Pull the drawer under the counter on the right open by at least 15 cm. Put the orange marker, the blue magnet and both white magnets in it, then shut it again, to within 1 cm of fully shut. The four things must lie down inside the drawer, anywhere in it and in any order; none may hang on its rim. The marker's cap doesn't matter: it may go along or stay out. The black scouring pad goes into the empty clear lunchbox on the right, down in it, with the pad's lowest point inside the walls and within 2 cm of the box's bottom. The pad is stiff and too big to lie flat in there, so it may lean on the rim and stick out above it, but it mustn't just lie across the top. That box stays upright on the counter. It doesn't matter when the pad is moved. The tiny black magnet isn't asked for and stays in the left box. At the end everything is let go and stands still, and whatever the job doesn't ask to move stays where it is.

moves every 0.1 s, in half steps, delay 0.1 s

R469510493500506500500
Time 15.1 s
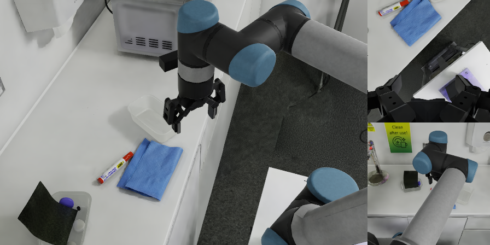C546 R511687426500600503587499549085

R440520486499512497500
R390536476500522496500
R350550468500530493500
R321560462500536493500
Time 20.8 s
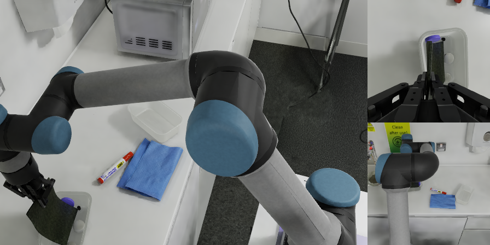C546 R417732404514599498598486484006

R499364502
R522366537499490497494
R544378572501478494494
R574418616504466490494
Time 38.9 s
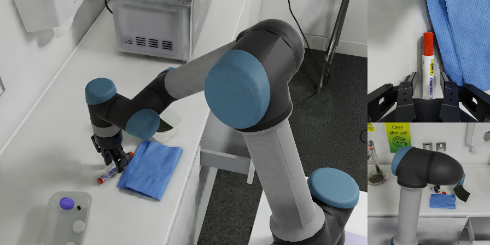C546 R454757450500600500578500438038

R504512500
R503506499500500500462
R503504499500500500462
R503502499500500500462
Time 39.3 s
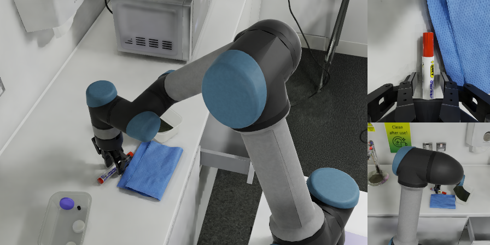C546 R454758450500600500578500437038

hold
R502500501500500500476
R502500501500500500482
R502500501500500500482
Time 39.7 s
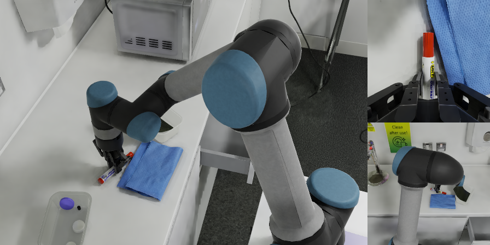C546 R454759451500600500578500437018

R502500501500500500482
R500466500
R501432498
R503380499
R501334503
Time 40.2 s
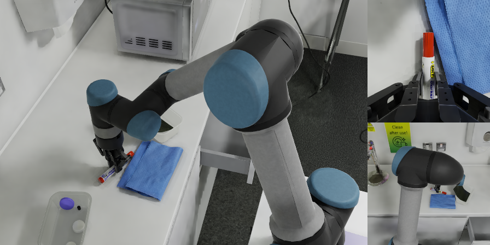C546 R455755450500600500578500437018

R521314527
R539306550500496500490
R573344590501492503490
R600384619501488503490
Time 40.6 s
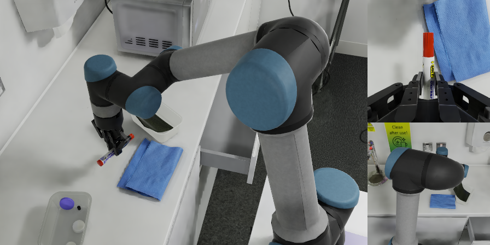C546 R458735454501600500578499438018

R621426643501486503490
R634454656502484501490
R641474663502484501490
R646484666500484500490
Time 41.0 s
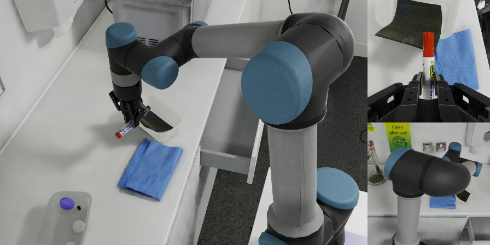C546 R473727472500600500582500442018

R648488667500484500490
R651492667500484500490
R651494667500484500490
R651498667502484501490
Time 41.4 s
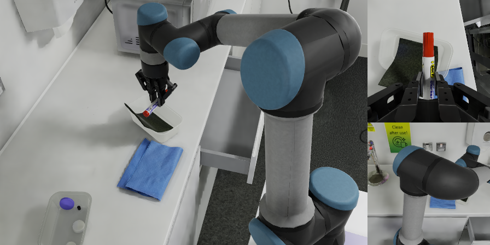C546 R490726492500600499585499448018

R650504668502484501490
R649508670502484501490
R646516671502484501490
R646520671502484501490
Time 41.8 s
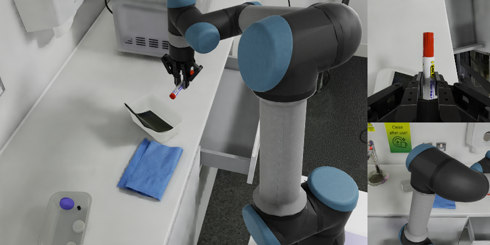C546 R508728512500600500588500453018

R646526671502484501490
R646530671502484501490
R646532671502484501490
R646532671500484500490
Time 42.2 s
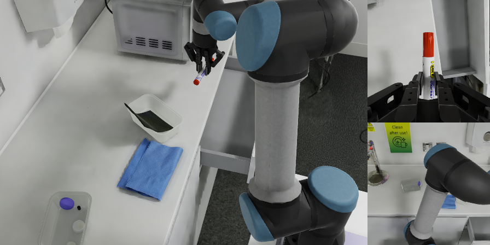C546 R526732532500600500591500459018

R646534671500484500490
R646534671500484500490
R646536671502484501490
R646538671502484501490
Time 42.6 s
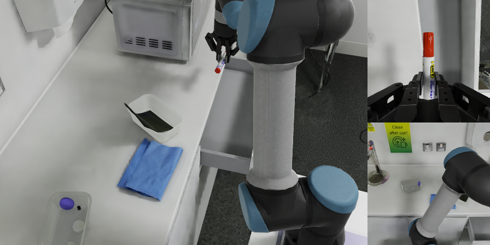C546 R543736552500600499594500465018

R638564661502484501490
R630588651502484501490
R602628620500488500490
R578660594500490500490
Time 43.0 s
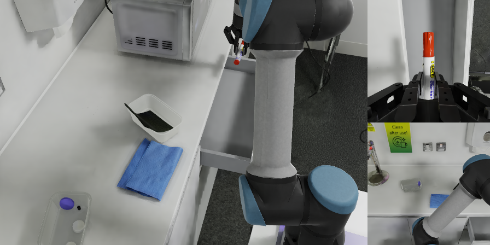C546 R560745571500600500596500471018

R549686561
R529702537
R515710521
R507714511
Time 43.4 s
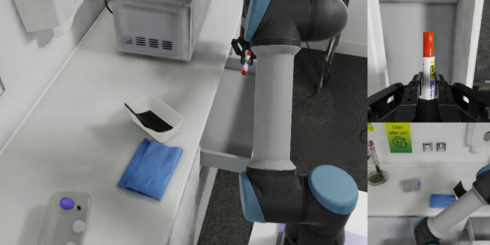C546 R566768578500600499596500473018

R501702506
R501688503
R500658500
R500634500
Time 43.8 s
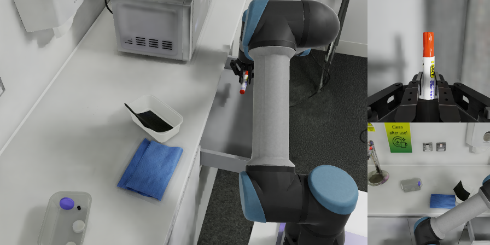C546 R566792578500600499596500473018

R499596502
R500566504
R500538504
R499518506
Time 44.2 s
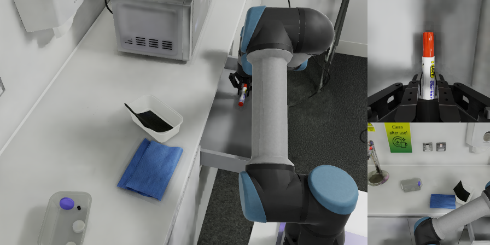C546 R566804578500600499596500473018

R499508506502500501518
R499502506503500499518
R500498507503500499518
R499496506502500501518
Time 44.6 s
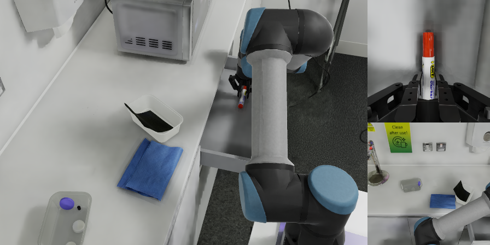C546 R566805578500600500596500473024

R500496504500500500512
R498498503
hold
hold
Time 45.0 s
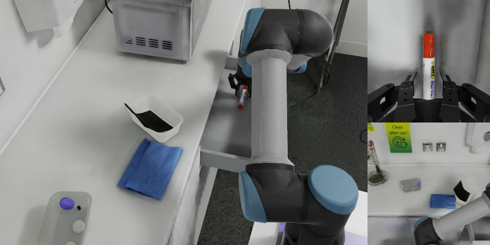C546 R566805579500600500596500473036

hold
hold
hold
hold
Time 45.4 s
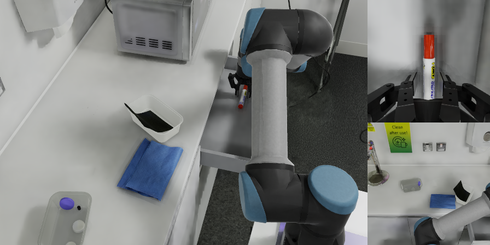C546 R566805579500600499596500473036

R501458498
R501416498
R501362498
R501320498
R501292498
R501276498
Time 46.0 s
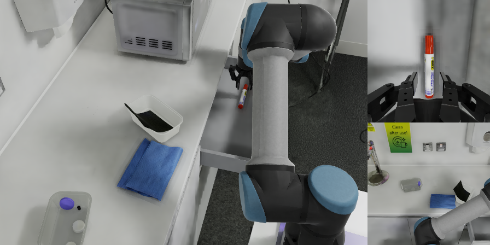C546 R566789579500600499596500473036

R499268494
R496266491
R476274466503504499500
R458284443503510499500
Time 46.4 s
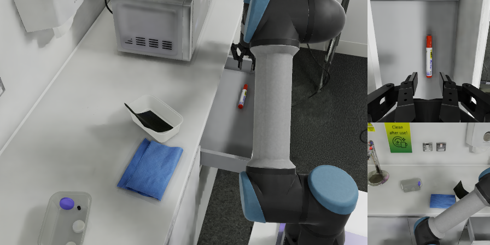C546 R565763578500600499596500473036

R430320405503520499500
R408354372502528501500
R390392347502534501500
R379420331500538500500
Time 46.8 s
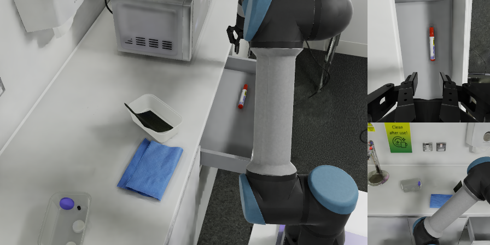C546 R557742567500600500594500465036

R373438322500538500500
R369446317500540500500
R367452316500540500505
R367454316502540501505
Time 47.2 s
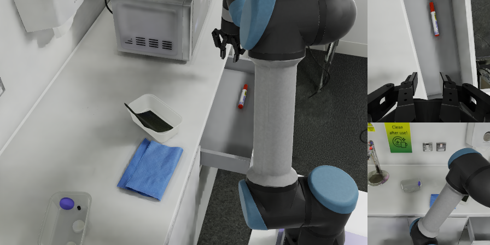C546 R541735546500600499587500450036

R368456314502538501506
R368456314502538501506
R368460314500538500500
R368462314500538500500
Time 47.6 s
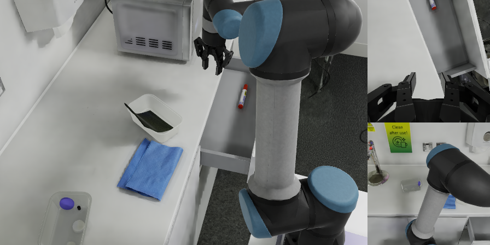C546 R525730524500600500577500437042

R366470313500540500500
R368474312500540500500
R368482312500540500500
R369488310500540500500
